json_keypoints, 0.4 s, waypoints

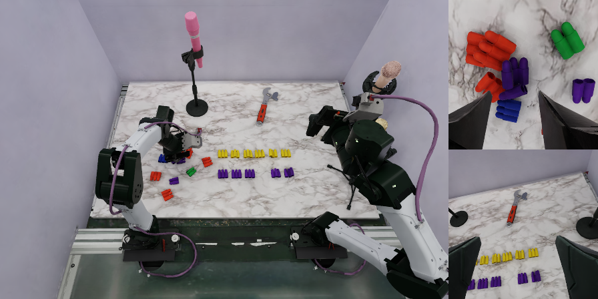R 242 -251 403, 99 -4 -15, -7 -98 -18, 87. L 325 227 64, 13 -38 -92, -99 -11 -10, 51. Camera -174 46 947, 51 -1 -86, -1 -100 0
{"right": {"points": [123.9, -245.6, 421.4, 246.1, -198.1, 412.8, 238.7, -303.1, 393.5]}, "left": {"points": [308.8, 272.5, 173.7, 289.5, 223.6, 60.1, 360.2, 231.3, 67.2]}}

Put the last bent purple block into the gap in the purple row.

{"right": {"points": [123.8, -245.7, 421.5, 246.1, -198.3, 413.0, 238.6, -303.2, 393.7]}, "left": {"points": [308.8, 271.5, 158.9, 287.7, 223.4, 45.3, 358.8, 231.1, 51.5]}}
